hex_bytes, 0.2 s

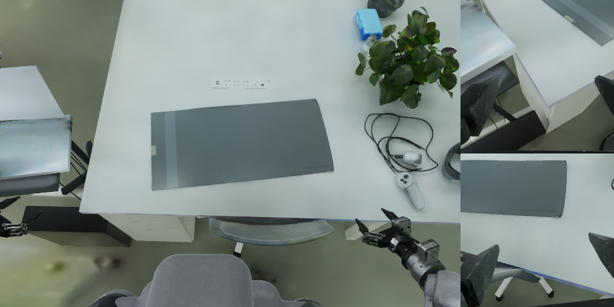R 425 1031 253, -29 58 76, 93 0 36, 88. L -611 1023 281, 42 57 71, 86 2 -52, 88. Camera 1268, 0 91 41, 100 0 0

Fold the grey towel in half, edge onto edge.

82281B86C83379477571B82A85F8737C57D6851738
